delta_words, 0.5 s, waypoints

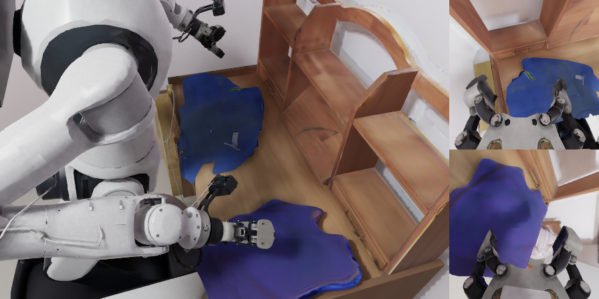R 72 703 422, 81 53 25, 59 -70 -41, 120. L -3 623 1124, 81 59 1, 2 -1 -100, 120. Camera 833, 0 71 70, 100 0 0

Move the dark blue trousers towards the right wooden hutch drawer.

R left 54 down 16 near 31 tipnear 12 ccw 7 tipright 2
